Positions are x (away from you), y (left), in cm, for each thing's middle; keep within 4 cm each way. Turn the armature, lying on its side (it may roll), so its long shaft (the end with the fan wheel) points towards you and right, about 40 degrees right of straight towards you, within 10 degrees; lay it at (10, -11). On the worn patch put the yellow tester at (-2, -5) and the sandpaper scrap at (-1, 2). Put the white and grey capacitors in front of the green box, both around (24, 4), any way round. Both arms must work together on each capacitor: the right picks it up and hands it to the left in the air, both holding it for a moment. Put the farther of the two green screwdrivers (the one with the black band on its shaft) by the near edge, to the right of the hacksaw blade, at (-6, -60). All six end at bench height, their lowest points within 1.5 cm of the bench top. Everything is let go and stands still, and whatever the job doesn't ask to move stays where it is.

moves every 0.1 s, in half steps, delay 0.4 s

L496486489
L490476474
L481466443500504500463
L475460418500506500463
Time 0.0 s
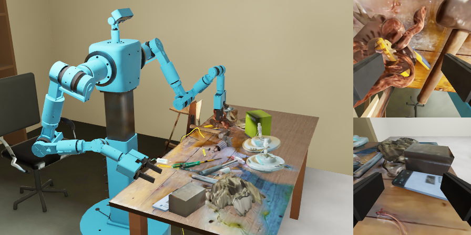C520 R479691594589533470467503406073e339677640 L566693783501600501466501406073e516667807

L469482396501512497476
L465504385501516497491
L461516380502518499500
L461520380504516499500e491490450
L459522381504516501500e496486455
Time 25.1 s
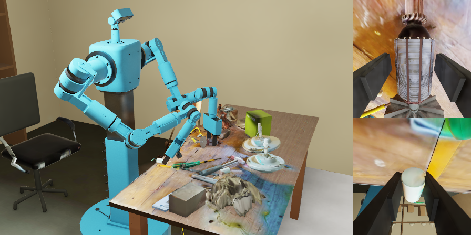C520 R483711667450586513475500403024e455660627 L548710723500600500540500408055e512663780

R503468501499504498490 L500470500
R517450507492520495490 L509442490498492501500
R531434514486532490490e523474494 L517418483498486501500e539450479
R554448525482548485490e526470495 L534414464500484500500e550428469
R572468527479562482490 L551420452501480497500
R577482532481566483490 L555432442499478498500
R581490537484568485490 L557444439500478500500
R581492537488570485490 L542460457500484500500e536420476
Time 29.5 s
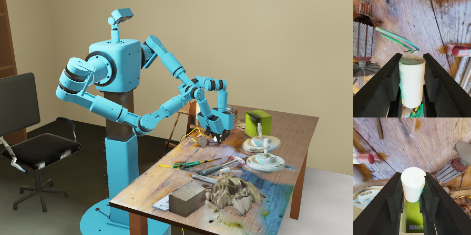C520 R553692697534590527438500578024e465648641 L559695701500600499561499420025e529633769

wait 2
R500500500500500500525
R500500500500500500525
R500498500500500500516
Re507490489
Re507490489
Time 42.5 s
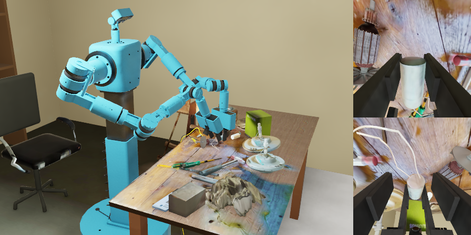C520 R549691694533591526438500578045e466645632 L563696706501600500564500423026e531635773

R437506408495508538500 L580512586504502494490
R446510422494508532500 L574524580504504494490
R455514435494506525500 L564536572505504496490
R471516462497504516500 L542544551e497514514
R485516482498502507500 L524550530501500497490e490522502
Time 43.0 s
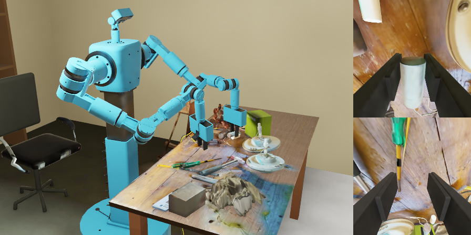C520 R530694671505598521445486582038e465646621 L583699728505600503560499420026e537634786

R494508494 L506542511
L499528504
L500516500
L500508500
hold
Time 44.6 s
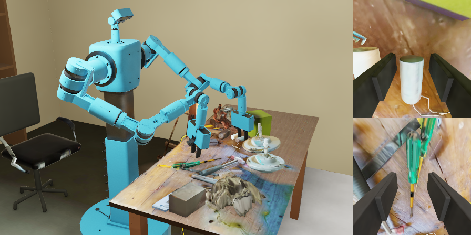C520 R522697659490598517452480585038e465645616 L596712741509599505559499419041e538636792

R493530505500504500500 L495442498
R492542507 L487416498
R492546507 L480412499
R492544507500502500500 L474414499
R494534506 L478438497
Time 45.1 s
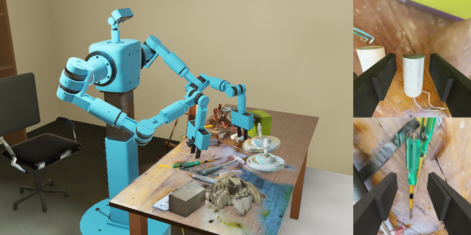C520 R521699659490598518452480585038e464646616 L595708742508599506558500419041e539635793

R497524503 L487464498
R499514503 L494484500
R498508501 L499496498e497504492
R498504501500500500493 Le495504491
R500500500500500500493
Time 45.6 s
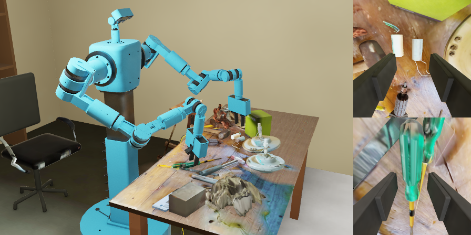C520 R520709661490598518454480586038e461651618 L590687741509599505558499419041e541631796

R500500500500500500487
R500500500500500500487
R500500500500500500487
R500500500500500500487
R500500500500500500493
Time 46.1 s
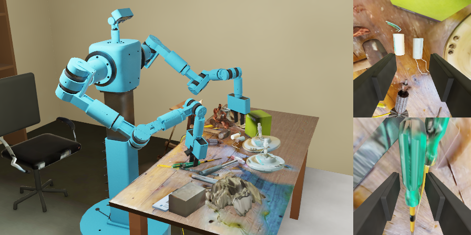C520 R520711661490598518454480586031e460652618 L590686741509599505559499419041e541632795

R500500500500500500493
R500500500500500500493
hold
hold
hold
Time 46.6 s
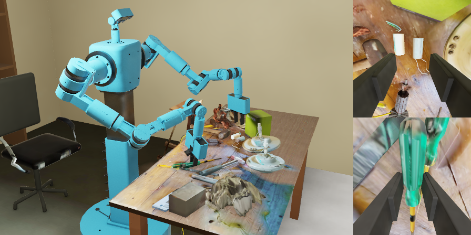C520 R520711661490598518454480586023e460652618 L589686741509599505559499419041e541632795

R497484499
R494468496
R472458476500498500490
R451450458500496500490
R431470438500494500490
R413490425500492500490
R408500421500494500490
R408502421500494500490
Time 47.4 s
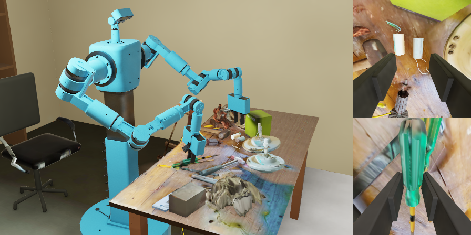C520 R515704658490598517452480586023e458653613 L589686741509599505559499419041e541632795

R406504421500494500490e418542449
R405502420500494500490e413540455
R404502424502494499490
R406502421500494500490
R408508423498494501490
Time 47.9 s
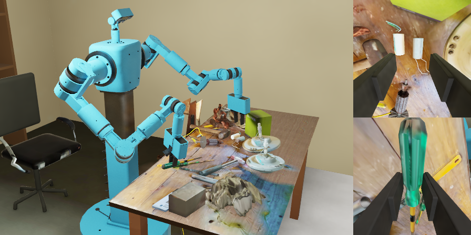C520 R491701638489598516446480582023e442661596 L589686741509599505559499419041e541632795

R411514424500494500490
R430528442501496502490
R452540460498498501490e429516492
R474536480e456518507
R490528497
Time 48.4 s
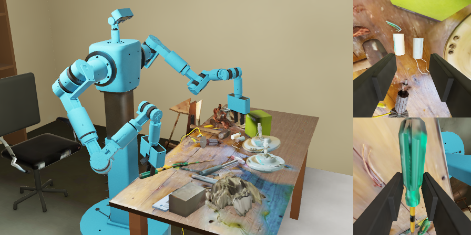C520 R466702617488598516441480578023e419668582 L589686741509599505559499419041e541632795

R497516499
R500508500
R500504500
hold
hold
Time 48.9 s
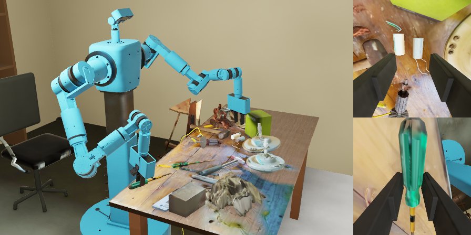C520 R457709610488598515439480577023e404671579 L589686741509599505559499419041e541632795

hold
R500500500500500500518
R500500500500500500518
R500500500501500502511
hold
hold
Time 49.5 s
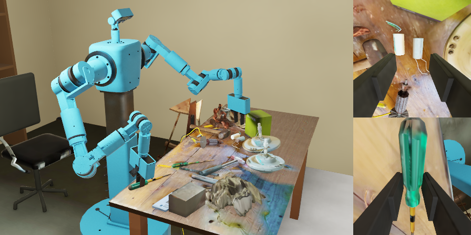C520 R457710610488598515439480577026e404671579 L589686741509599505559499419041e541632795

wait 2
R500486500
R500472500
R497444499
R492422496
R488418491
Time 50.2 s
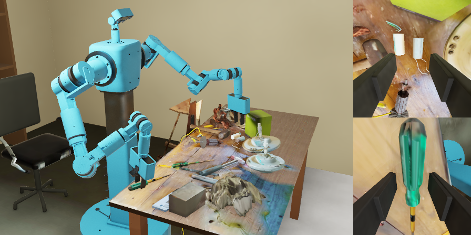C520 R457710610486598516440479577040e405670579 L589686741509599505559499419041e541632795

R483418489
R487440492
R494464494
R497482497e499480475
R500496500e493484479
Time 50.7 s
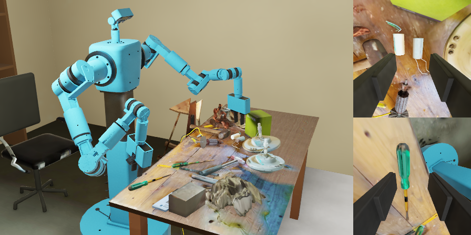C520 R453693609485598516440479577040e411667577 L589686741509599505559499419041e541632795

R499500496
hold
hold
hold
hold
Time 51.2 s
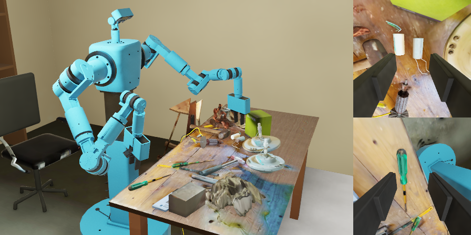C520 R452686608486598516440479577040e414663573 L589686741509599505559499419041e541632795

hold
hold
hold
hold
hold
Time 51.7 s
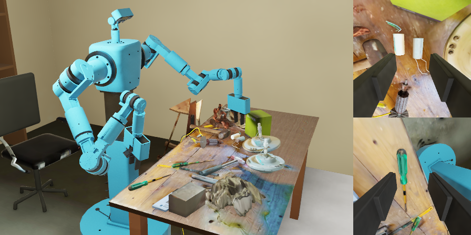C520 R452686608486598516440479577040e414663573 L589686741509599505559499419041e541632795

hold
hold
hold
hold
hold
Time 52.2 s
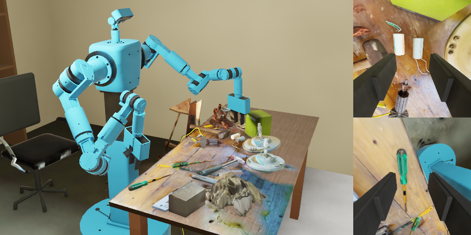C520 R452686608486598516440479577040e414663573 L589686741509599505559499419041e541632795

done
